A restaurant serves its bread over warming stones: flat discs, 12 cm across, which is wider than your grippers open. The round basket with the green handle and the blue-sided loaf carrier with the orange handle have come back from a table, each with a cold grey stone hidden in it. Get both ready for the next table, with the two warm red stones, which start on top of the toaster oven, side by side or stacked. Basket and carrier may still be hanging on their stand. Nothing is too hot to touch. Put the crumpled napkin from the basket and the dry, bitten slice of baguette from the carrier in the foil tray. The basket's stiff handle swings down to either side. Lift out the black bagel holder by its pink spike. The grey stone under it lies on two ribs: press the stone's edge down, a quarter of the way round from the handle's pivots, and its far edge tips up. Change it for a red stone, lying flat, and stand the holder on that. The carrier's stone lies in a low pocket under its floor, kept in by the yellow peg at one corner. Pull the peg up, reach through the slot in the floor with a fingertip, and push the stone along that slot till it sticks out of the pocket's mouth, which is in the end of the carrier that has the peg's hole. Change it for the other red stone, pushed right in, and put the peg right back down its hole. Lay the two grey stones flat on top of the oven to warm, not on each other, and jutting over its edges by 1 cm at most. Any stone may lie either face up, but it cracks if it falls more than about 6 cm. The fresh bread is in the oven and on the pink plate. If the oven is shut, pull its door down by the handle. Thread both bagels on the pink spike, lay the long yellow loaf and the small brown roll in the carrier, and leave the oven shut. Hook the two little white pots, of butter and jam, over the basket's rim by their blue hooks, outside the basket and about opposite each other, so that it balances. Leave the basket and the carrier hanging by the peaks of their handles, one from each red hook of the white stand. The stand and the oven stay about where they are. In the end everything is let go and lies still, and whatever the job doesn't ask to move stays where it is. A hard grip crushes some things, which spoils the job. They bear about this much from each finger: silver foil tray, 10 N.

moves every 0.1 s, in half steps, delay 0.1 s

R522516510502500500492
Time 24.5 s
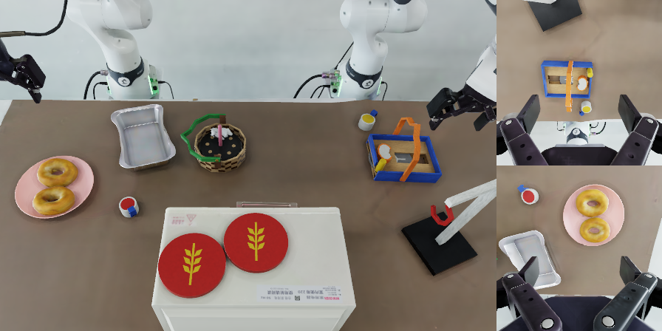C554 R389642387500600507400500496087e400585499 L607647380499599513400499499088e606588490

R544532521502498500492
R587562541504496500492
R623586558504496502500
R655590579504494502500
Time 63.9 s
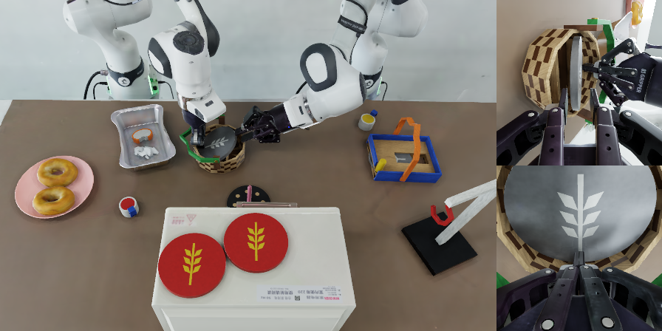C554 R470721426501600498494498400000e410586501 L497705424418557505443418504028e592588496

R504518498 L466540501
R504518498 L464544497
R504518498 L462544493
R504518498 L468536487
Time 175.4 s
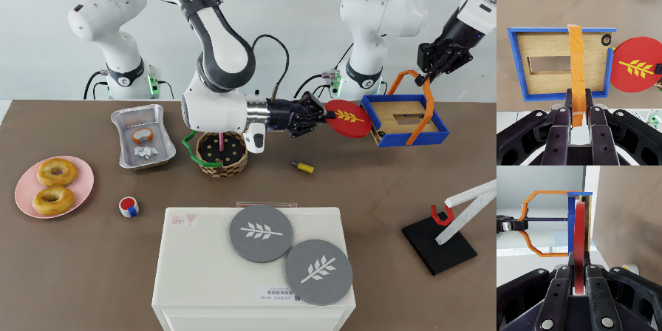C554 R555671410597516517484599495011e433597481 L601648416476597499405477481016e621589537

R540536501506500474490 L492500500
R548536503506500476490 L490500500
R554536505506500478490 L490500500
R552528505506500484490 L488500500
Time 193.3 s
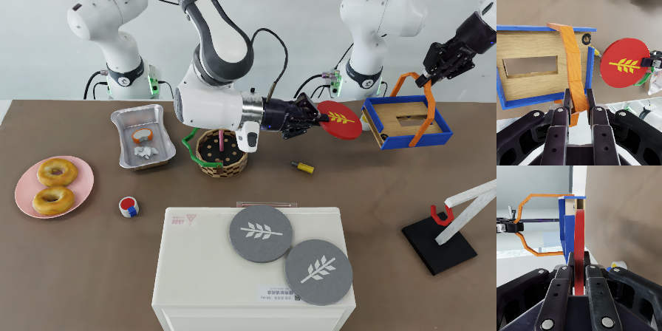C554 R550670407594528517472596495011e429595482 L601649415454589495413454479020e624590539

L488492504498500508490
L492494504498500506490
L494496502
L494498500
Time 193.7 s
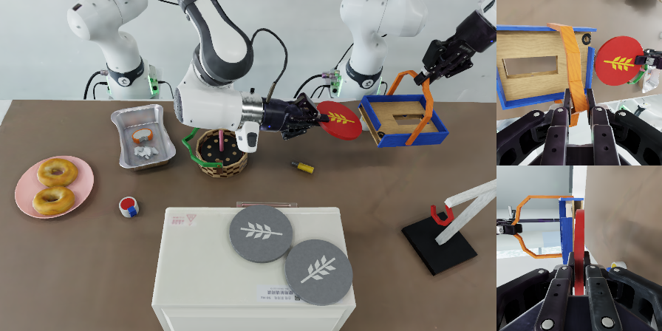C554 R550670407594528517472596494011e429595482 L600648416451587494415451480020e624590540

L496500500
hold
hold
hold
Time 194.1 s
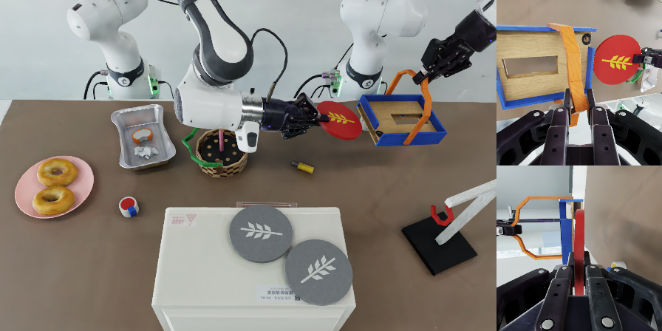C554 R550670407594528517472596494011e429595482 L599648416451587494415451480020e625591540

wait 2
R510502500
R518504500
R524504498
R530506495
R532508491
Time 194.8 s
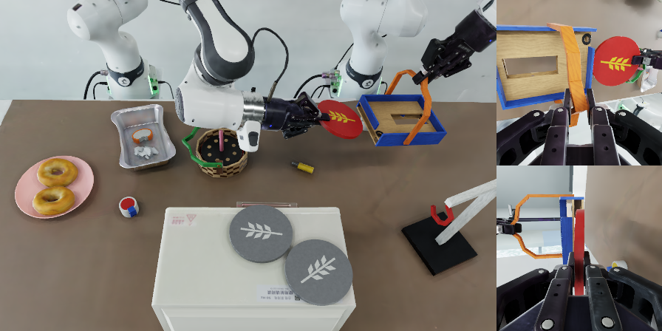C554 R551670408594528518473596494011e429595482 L599648416451587494415451480020e625591540

R534508485
R532508483
R528506480
R528498480
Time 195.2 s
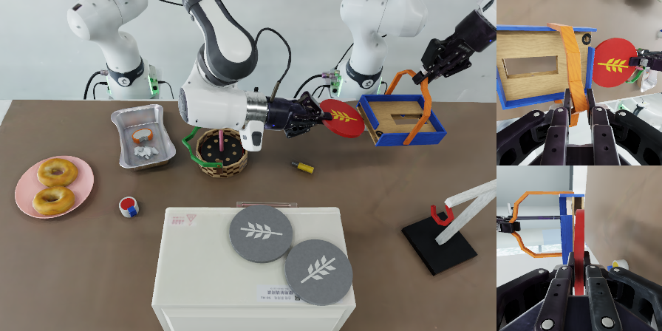C554 R552670408594528519473596494011e430596482 L599648416451587494415451480020e625591540

R528490482
R528484482
R530480485
R528480486
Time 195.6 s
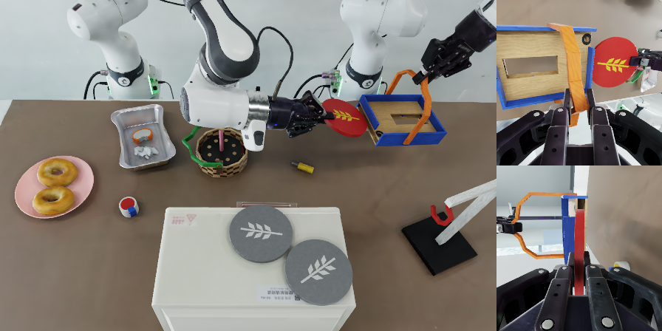C554 R554668408594527518473596493011e430596482 L599648416451587494415451480020e625591540

R526482488
R524488488
R520492490
R522502490504502498490
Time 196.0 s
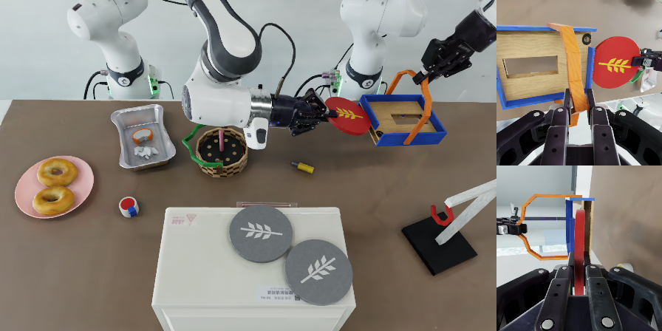C554 R554667407595527518474596493011e430596481 L599648416451587494415450480020e625591540

R524512492506502492490
R526520492506502486490
R530528493508502480490
R530534495508502474490
R532538495508502472490 L494500498
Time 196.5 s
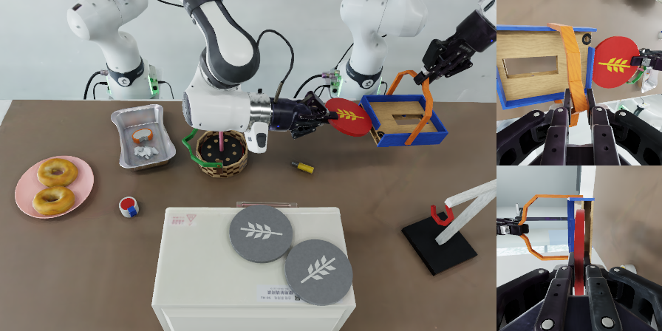C554 R555668407596522518479598494011e431597480 L600648416451587494415451480020e625591540

R534538497506502472490 L492498498
R536538499506502474490 L490498498
R544536501506502476490 L488496498
R552536505506502478490 L488496498
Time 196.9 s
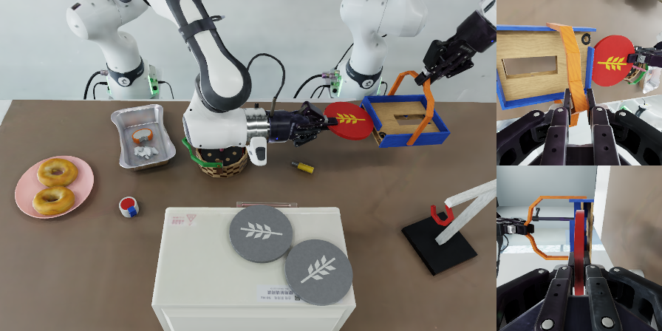C554 R556673407598508519492600497011e434601475 L601648416452588494415452480020e625591540

R550528505504502484490 L488496498
R546518505504502490490 L488496498
R540510501502502494490 L490494498
R536504499 L490494498
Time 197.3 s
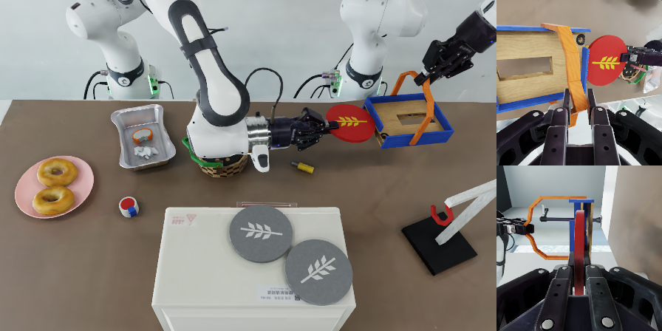C554 R558676408598503519497600499011e436603473 L600648416452588494415452480021e625591540

R536504499 L492494498
R536504499 L494496498
R536504499 L494496498
R536504499 L494496498
R536504499 L494496498
R536504499 L494496498
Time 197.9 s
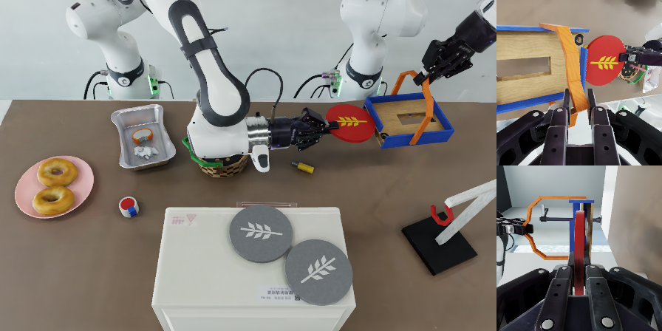C554 R558676408598503518497600499011e436603473 L600648416452587494415452480021e625591540

R534502499 L494496500
R532500497 L494496500
R530500497 L496498500
R530500497 L496498500
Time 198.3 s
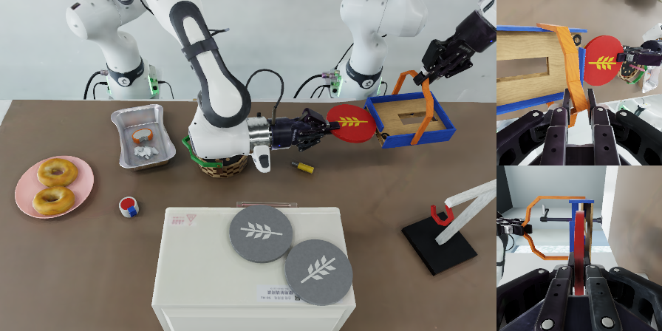C554 R559677408598502518498600499011e436604473 L600648416451587494415451480021e625591540

R530500497 L496498500
R530500497 L496498500
R530500497 L496498500
R530500497 L496498500
R530500497 L496498500
R530500497 L496498500
R530500497 L496498500
R530500497 L496498500
R516498494 L496498500
R504496492 L496498500
R488494490 L496498500
R474492488
R464490489
R454490493 L506502500
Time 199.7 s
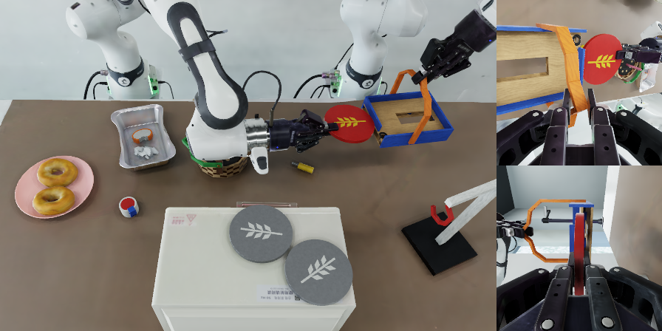C554 R557676406598501518499600499011e436604472 L598647416450586494416450480021e625591540

R456488497500498506490 L512504500
R458482501498498512490 L520506500
R466476505498498518490 L522506500
R474474506500500524490 L522506500
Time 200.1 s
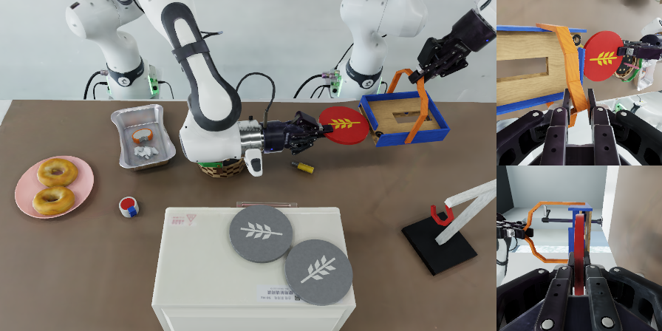C554 R554676405598503518498600498011e434603472 L597647416449586495416449480021e625591540

R478474506500502528490 L522506500
R482476508500502528490 L520508500
R486478508498502528490 L514506500
R486480506498502528490 L508504502
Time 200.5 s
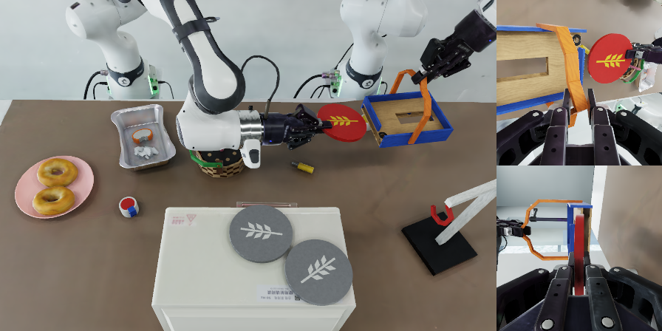C554 R552672405597515519485599495011e431599476 L599647416450587494416450480021e625591540

R486484504500504526490
R488484500500504524490
R488488498502504516490
R488490496502504512490
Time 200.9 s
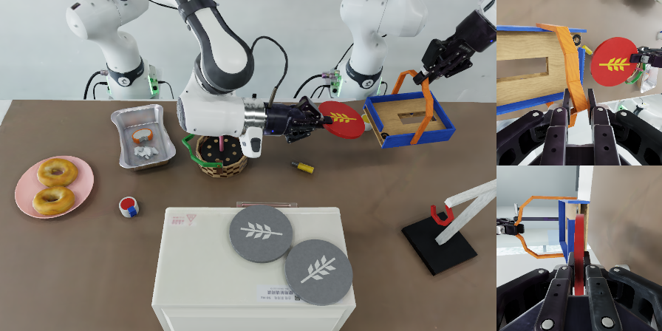C554 R552670406595525518476597493011e430597479 L600648416451587494415451479021e625591540

R488496494502502508490
R488498492502502506490
R488498492504502506490
R490496494504502506490
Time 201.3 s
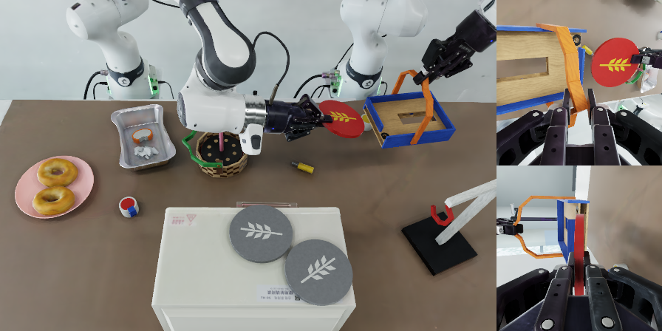C554 R552670406595526518474596493011e429596480 L600648416451587494415451479021e625591540

R492496496
R496494498
R500494500
hold
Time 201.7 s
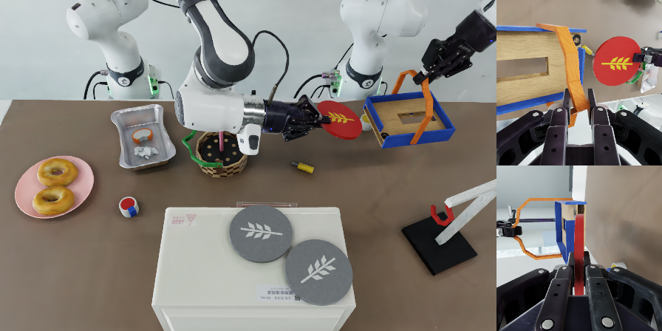C554 R551670405594528518472596495011e429596480 L600648416451587494415451480021e625591540

hold
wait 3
L500500500500500504490
L500500498498498510490
L498498498496498516490
